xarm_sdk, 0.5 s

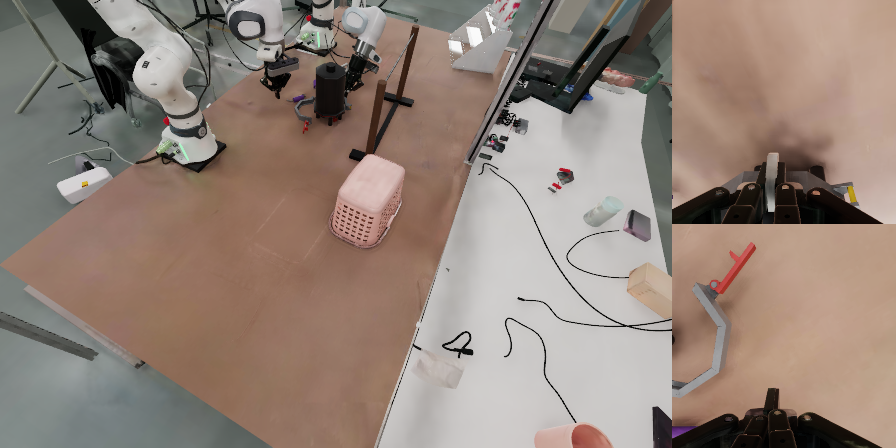R 173 -205 146, 0 0 -100, -48 -88 0, 0. L 354 70 62, -15 -51 -85, 96 -27 0, 8. Camera 861 -1149 871, -22 54 -81, 89 44 6
right.set_servo_cartesian([173.4, -205.1, 146.0, 180.0, 0.0, -28.7])
right.set_gripper_position(0)
left.set_servo_cartesian([354.3, 69.9, 62.0, -179.8, 32.0, 74.4])
left.set_gripper_position(81)

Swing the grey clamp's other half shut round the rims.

right.set_servo_cartesian([193.7, -206.4, 119.0, 180.1, 12.0, -43.1])
left.set_servo_cartesian([358.4, 53.8, 61.6, -179.9, 32.0, 74.4])
left.set_gripper_position(0)
